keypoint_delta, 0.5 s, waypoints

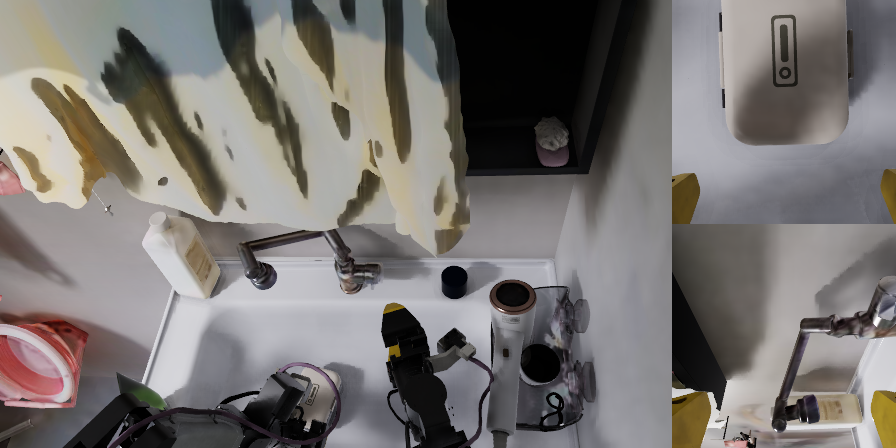R -39 850 440, -23 2 97, 0 100 -2, 82. L -255 1083 359, 14 92 37, 94 0 -35, 94. Camera 1035, -13 79 61, 99 16 0

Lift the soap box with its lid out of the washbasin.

R486506488463492487463501489 L500500500504500499496500502
